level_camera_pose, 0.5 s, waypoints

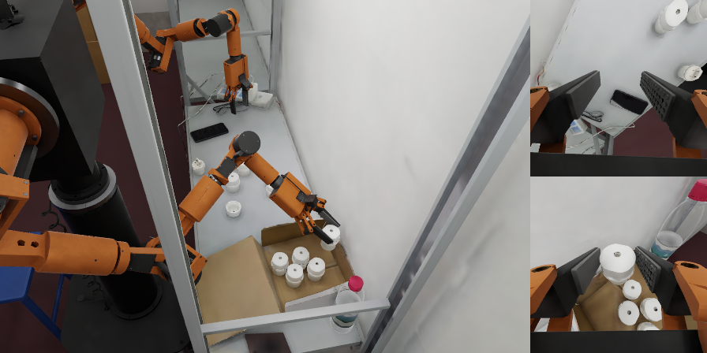R 183 824 588, 73 58 -35, -43 0 -90, 47. L -82 835 1143, 4 100 -4, -64 0 -77, 54. Camera 1008, 1 72 69, 100 -1 0
R546706397573558465457500410047 L480709536504600496436500423054

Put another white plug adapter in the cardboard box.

R550715385567558454444500417030 L480709536504600496436500423055
